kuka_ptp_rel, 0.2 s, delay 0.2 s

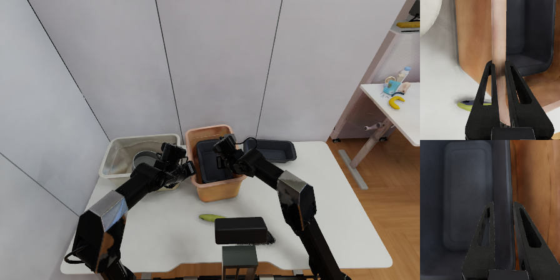R joints 44 130 -130 48 -24 28, 433 -18 156, 70 11 -70, 12 -99 -3, 21. L joints -28 98 -85 33 -3 -47, 354 128 178, 54 -37 -75, 13 -85 51, 12. Camera -83 43 815, 69 1 -72, -2 -100 -3

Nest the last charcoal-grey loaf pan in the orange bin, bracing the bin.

R: PTP_REL {A1 1.01, A2 -2.74, A3 -0.23, A4 3.05, A5 -1.11, A6 7.68}
R: GRIP(21.5)
L: GRIP(0.0)
